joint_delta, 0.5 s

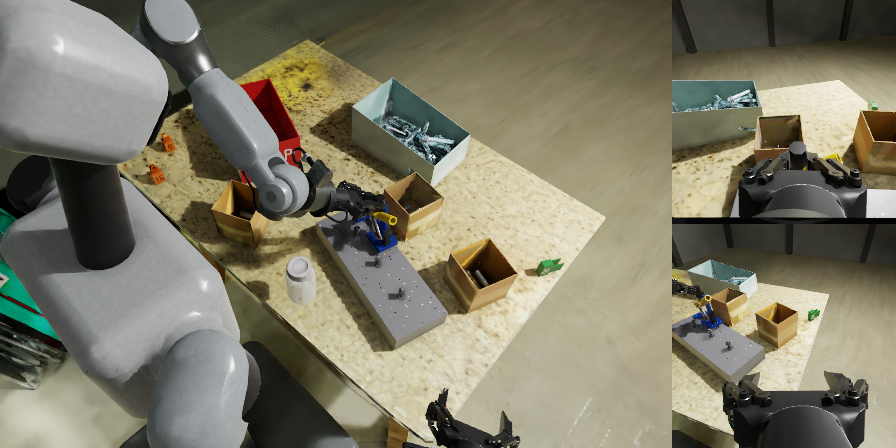R joints 41 -56 -65 124 55 -32 -52, 291 -454 246, 75 30 -58, 38 -92 1, 89. L joints 129 72 -80 -116 -131 -20 -57, 539 -33 184, 80 -22 -55, -26 -97 1, 22. Camera -48 -480 1045, 43 44 -79, 71 -70 0

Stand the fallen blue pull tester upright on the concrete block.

L519501501506515496494516
